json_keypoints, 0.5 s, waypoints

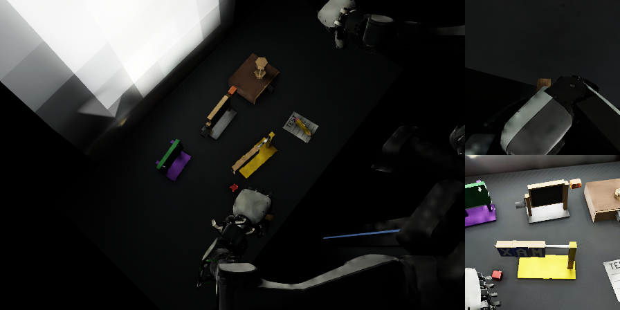R 410 -369 191, 9 18 -98, 89 -46 0, 30, tips -48 -100 66, -48 -44 71, -30 -74 2, -42 -74 -12, -52 -71 -29. L 217 184 63, -52 -26 -81, 45 -89 0, 14, tips 12 -89 76, 12 -48 77, 18 -73 14, 36 -72 6, 55 -70 -2. Camera 239 317 1011, 19 -21 -96, -76 -65 0
{"right": {"points": [398.5, -391.0, 308.4, 387.6, -358.0, 190.9, 432.1, -380.8, 191.0], "thumb": [-48.0, -99.7, 65.9], "index": [-48.1, -44.0, 70.6], "middle": [-29.9, -74.4, 2.2], "ring": [-41.6, -73.6, -11.5], "little": [-52.2, -71.3, -29.4]}, "left": {"points": [280.3, 214.9, 159.9, 225.1, 168.4, 62.5, 209.8, 198.9, 62.6], "thumb": [11.7, -89.3, 75.7], "index": [11.8, -47.8, 76.7], "middle": [18.4, -73.0, 14.5], "ring": [36.4, -72.3, 5.6], "little": [55.3, -70.4, -1.8]}}

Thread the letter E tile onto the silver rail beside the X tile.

{"right": {"points": [398.0, -390.5, 307.4, 384.7, -356.5, 189.8, 433.9, -381.7, 189.9], "thumb": [-48.0, -98.4, 65.7], "index": [-48.1, -45.3, 70.2]}, "left": {"points": [329.8, 247.2, 202.3, 289.7, 193.3, 102.4, 275.2, 207.1, 102.8], "thumb": [11.7, -89.4, 75.7]}}
